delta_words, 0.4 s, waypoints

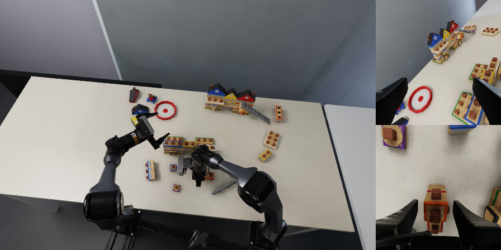R 75 1002 338, 1 100 -1, 9 0 100, 55. L -97 820 490, 71 29 64, 52 39 -76, 97. Camera 1056, 2 86 51, 100 -3 0

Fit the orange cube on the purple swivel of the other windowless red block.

R down 2 tipaway 0 close 1 L right 0 open 1
